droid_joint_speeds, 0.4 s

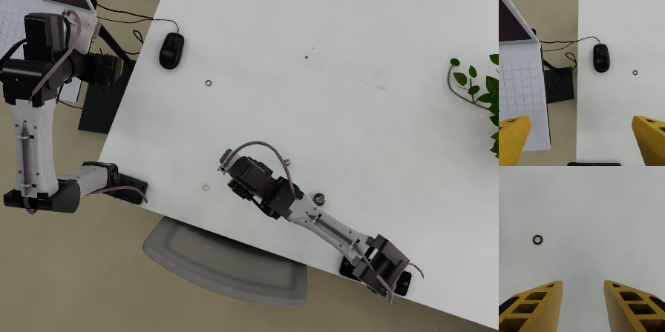R joints 73 110 83 -33 0 0, 142 56 105, 14 49 -86, 96 -29 -1, 37. L joints 13 76 99 -84 6 11, 273 443 315, 49 0 -87, 1 -100 0, 94. Camera 72 8 1246, 8 3 -100, 32 -95 0

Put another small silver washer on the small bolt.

[0.28, 0.49, 0.25, 0.35, 0.00, 0.01, 0.61, 0.00, 0.00, 0.00, 0.00, 0.00, 0.00, 0.00]
